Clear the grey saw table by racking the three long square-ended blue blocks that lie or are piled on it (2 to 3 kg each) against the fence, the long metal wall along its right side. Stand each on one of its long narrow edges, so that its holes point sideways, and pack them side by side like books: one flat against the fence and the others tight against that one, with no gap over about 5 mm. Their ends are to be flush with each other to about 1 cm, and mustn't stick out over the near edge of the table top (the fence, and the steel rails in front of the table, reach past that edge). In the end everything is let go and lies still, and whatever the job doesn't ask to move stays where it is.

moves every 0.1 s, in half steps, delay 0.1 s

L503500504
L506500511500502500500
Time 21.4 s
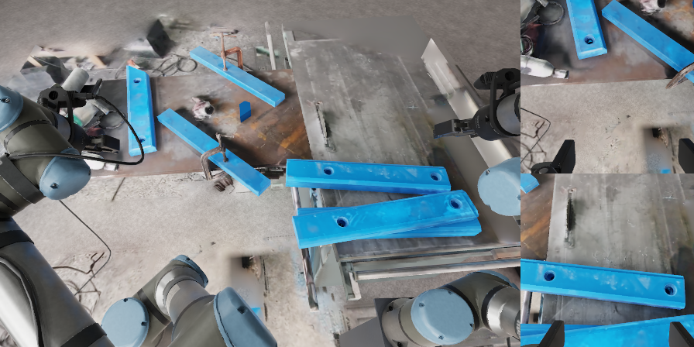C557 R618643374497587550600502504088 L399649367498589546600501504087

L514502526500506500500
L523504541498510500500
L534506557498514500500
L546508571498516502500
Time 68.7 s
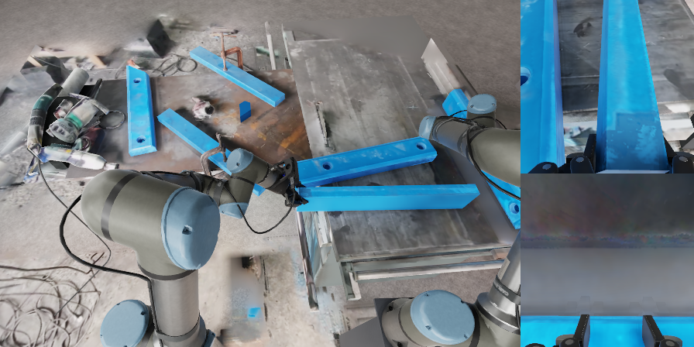C557 R712743433541591504492500600048 L540729379571571502503500400051

R508504497
R510504496
R510504498
R510504498
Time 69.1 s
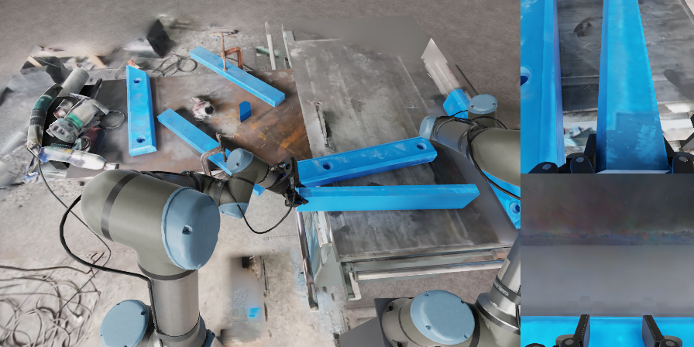C557 R713743433541591504492500600048 L540729379571571502503500400051

R508504499
R506504497
R508504497
R508504497
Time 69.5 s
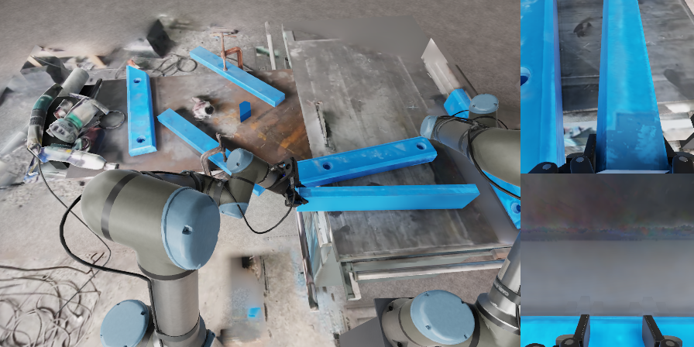C557 R713743433542591504492499600048 L540729379571571502503500400051

R508504497
R504506497
R503506495
R503506495
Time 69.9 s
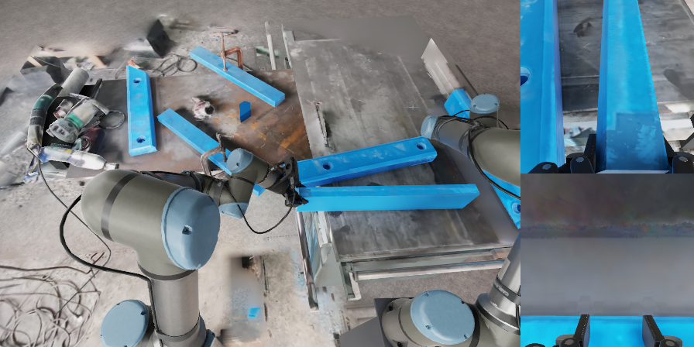C557 R714743433542591504492500600048 L540729379571571502503500400051

R502502498
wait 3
R504502499
R504502499
R506502499
hold
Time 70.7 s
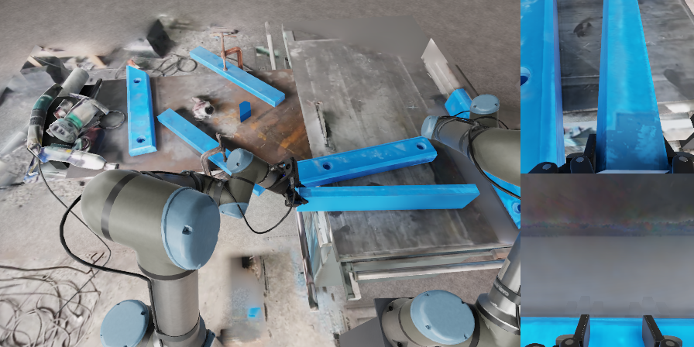C557 R714743433542591504492500600048 L540729379571571502503500400051

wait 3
R482492501
R432472505503500506500
R357440503506498513500
R288412490510498523500
R241398464508500527500
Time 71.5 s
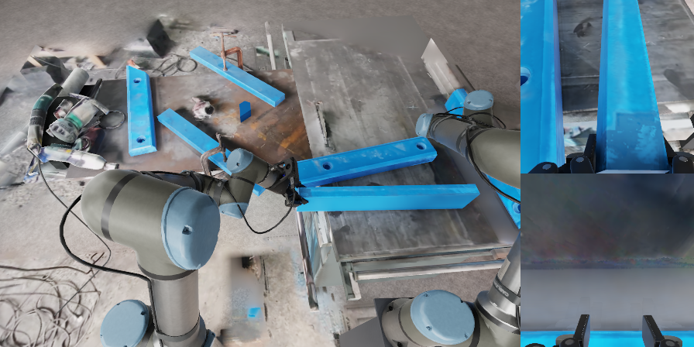C557 R699737433537593506491497600048 L540729379571571502503500400051

R214396427505502532500
R312432444503502520500
R316438419500502522500
R307444386496502523500
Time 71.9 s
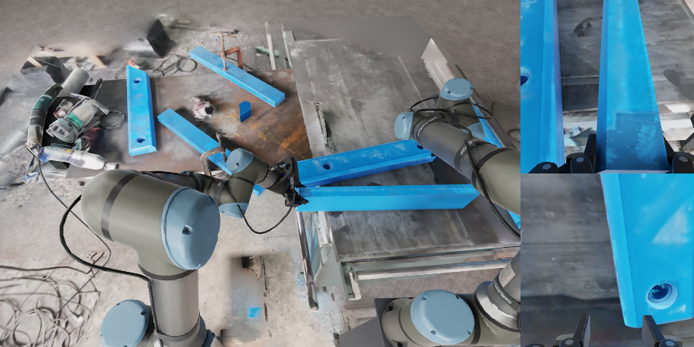C557 R657722423522597508493493600048 L540729379571571502503500400051

R329450396497502521500
R356462388495502519500
R368470374493504519500
R343466335489504522500
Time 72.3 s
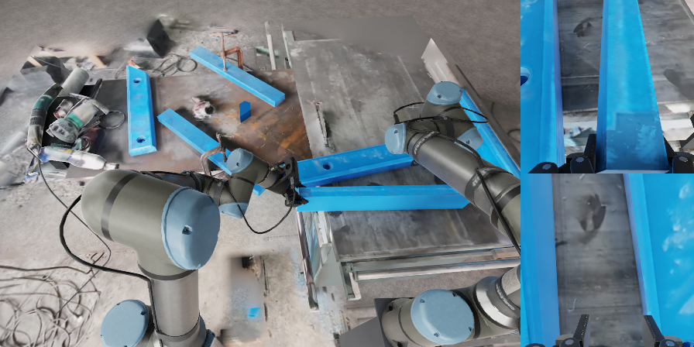C557 R627713403509599505495495600048 L540729379571571502503500400051

R393480368490504516500
R435490415493502509500
R473496462
R492500489
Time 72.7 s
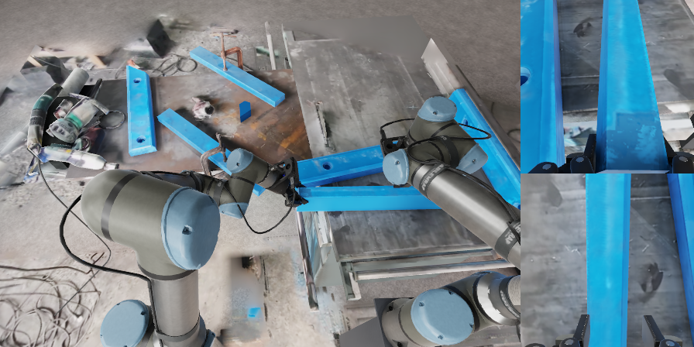C557 R609710382500600500498500600048 L540729379571571502503500400051

hold
hold
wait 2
R498510498500500500529
R498524498500500500529
